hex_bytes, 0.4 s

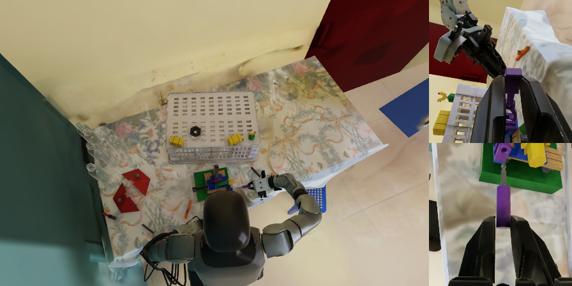R 164 1089 307, -74 67 6, -17 -26 95, 11. L 83 1069 192, 90 9 43, 4 96 -27, 13. Camera 1163, 0 90 43, 100 0 0

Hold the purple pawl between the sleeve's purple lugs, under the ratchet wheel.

80280B7FC800800800FFF8008018088147FD80FFFF
